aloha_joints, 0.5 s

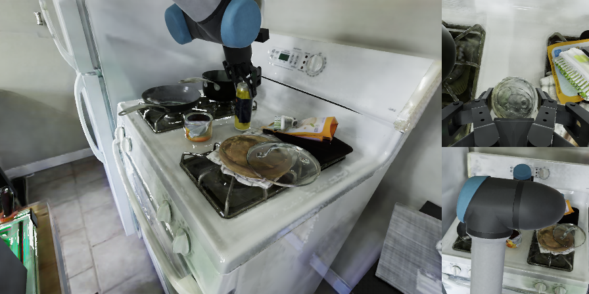R joints -179 -63 98 -147 -88 -4, 698 159 137, 37 4 -93, 10 -99 0, 54. Camera 256 -346 350, 49 68 -54, 83 -55 5
[-3.116, -1.091, 1.705, -2.570, -1.541, -0.072, 0.63]

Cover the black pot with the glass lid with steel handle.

[-3.115, -1.096, 1.704, -2.565, -1.542, -0.070, 0.99]
